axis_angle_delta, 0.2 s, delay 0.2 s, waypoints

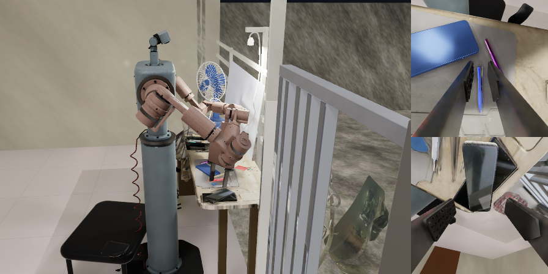R 271 -256 92, -14 -10 -98, 58 -81 0, 78. L 306 135 37, -50 9 -86, -4 99 13, 21. Camera 1 -1767 875, 13 93 -34, 99 -14 0

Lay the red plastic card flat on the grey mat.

right position: 0.0 0.0 0.0; rotation: 0.43 -0.75 -0.50 0.8; gripper: 7.8
left position: 0.1 0.0 3.9; rotation: -0.66 -0.64 0.40 0.2; gripper: 6.3
